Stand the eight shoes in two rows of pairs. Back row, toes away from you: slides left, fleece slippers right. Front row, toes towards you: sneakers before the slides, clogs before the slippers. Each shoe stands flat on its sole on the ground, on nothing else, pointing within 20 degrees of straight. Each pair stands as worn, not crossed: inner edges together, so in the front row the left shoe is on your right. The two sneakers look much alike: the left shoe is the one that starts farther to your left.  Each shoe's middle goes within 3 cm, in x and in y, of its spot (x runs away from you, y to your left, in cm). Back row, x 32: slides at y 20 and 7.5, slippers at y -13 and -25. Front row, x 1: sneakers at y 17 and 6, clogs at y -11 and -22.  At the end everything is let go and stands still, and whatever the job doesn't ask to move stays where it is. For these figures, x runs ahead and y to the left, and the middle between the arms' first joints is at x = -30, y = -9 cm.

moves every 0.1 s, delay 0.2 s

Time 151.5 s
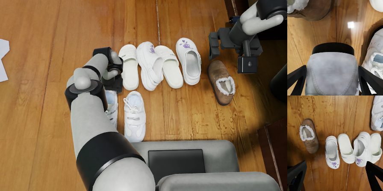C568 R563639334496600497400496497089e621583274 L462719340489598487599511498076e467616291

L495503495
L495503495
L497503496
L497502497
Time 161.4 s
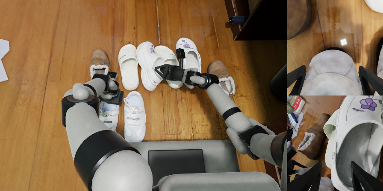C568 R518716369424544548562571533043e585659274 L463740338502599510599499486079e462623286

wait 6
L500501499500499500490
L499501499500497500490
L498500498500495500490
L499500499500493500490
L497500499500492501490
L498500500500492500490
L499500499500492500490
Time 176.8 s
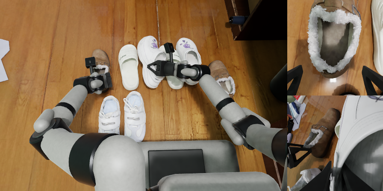C568 R507711369421550535561566543014e581652282 L448728358498586550598493516089e444631271

R522488486506469491490
R525494482506468492490
R531499479507468493490
R534499479508468494490
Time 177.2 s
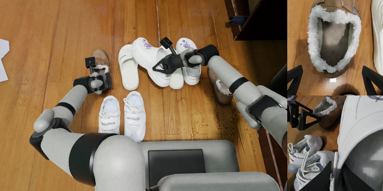C568 R514705362421561501543554573014e588637290 L448728358498586550598493516089e444631271

R539501477508468495490
R541503476507468496490
R543505475507468495490
R544507475508468495490
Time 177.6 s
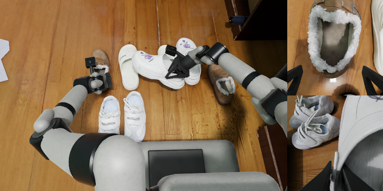C568 R528707352432569474507542591014e593630292 L448728358498586550598493516089e444631271

R542506476508468496490
R542506478508468496490
R541507480508468495490
R539507483509468495490
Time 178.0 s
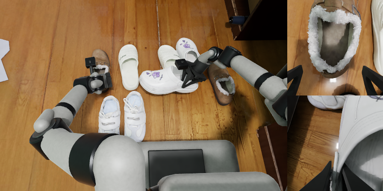C568 R548711341456578455462529588014e599626290 L448728358498586550598493516089e444631271

R535506487509468496490e499490503
R533505489509468496490e496489505
R531504495509469497490
R523502498510468499490
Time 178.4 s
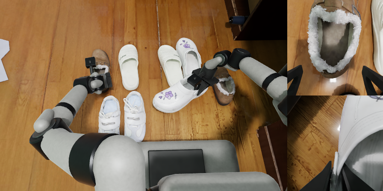C568 R563715335480585451431523568014e600624290 L448728358498586550598493516089e444631271

R519503500510469499490
R520503501510469500490
R518502504511470501490
R513501503511472502490
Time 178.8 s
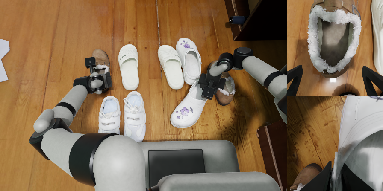C568 R576718333507592462405518527014e601623290 L448728358498586550598493516089e444631271

R510501502509479502490
R509502500507485501490
R505500500503492500490e505498497
Re500496501
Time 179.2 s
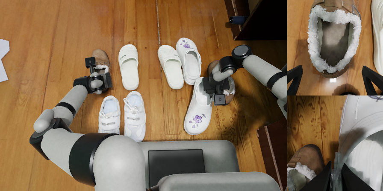C568 R580719335514596477401514499014e604623289 L448728358498586550598493516089e444631271

R500497502
R498498502
R498499501
R498499501
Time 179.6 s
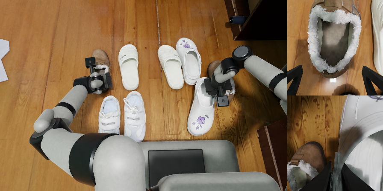C568 R581719335515597480401514496014e605623288 L448728358498586550598493516089e444631271

R499499501
hold
hold
hold
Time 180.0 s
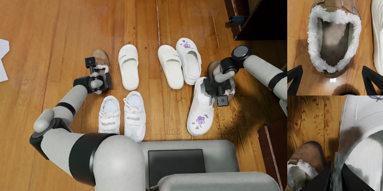C568 R581719335515597480401514495014e605624288 L448728358498586550598493516089e444631271

hold
R499506499501500502490
R499511498501500504490
R499522494500501505490
R497527494500501505490
R496530493500501503490
R496529492
